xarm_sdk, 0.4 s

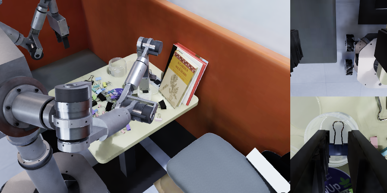R 502 -85 85, 16 11 -98, -63 -75 -19, 17. L 346 438 157, 2 -2 -100, -1 -100 2, 72. Camera -107 -822 939, 46 56 -69, 77 -64 -1
right.set_servo_cartesian([501.9, -84.5, 85.3, -169.2, -3.0, -40.7])
right.set_gripper_position(206)
left.set_servo_cartesian([346.4, 438.1, 156.8, 178.8, -1.4, -0.3])
left.set_gripper_position(849)

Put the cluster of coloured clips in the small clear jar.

right.set_servo_cartesian([502.8, -68.8, 84.4, -168.8, -3.3, -40.5])
right.set_gripper_position(125)
left.set_servo_cartesian([346.5, 438.3, 156.9, 178.8, -1.4, -0.3])
